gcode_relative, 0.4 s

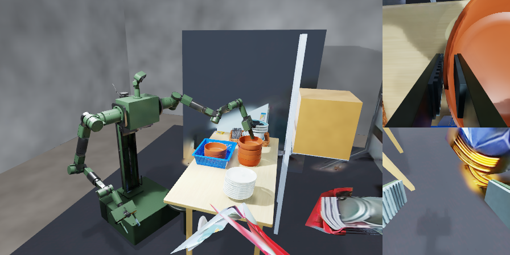R 486 -400 -236, 73 1 -68, -2 -100 -3, 86. L 765 526 173, 38 14 -92, 35 -94 0, 11. Base. Head 36 34. Camera 1601 -1081 888, -63 70 -34, 74 67 0

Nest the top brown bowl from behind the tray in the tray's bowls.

T2 G91 G1 X-20.1 Y-11.3 Z43.5 A-0.1 B0.1 C0.0 S0.0
